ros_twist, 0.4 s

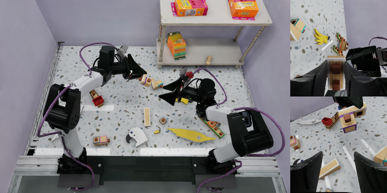R 304 -73 174, 35 94 -2, 91 -34 -23, 58. L 396 23 186, 34 -88 -33, -14 -39 91, 31. Camera -170 15 961, 49 0 -87, 0 -100 1

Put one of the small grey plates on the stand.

right_twist: {linear: {x: 0.016, y: 0.013, z: -0.035}, angular: {x: -0.04, y: 0.70, z: -0.18}}
right_gripper: {position: 0.059}
left_twist: {linear: {x: 0.075, y: 0.103, z: -0.053}, angular: {x: 0.60, y: -0.16, z: 0.26}}
left_gripper: {position: 0.000}
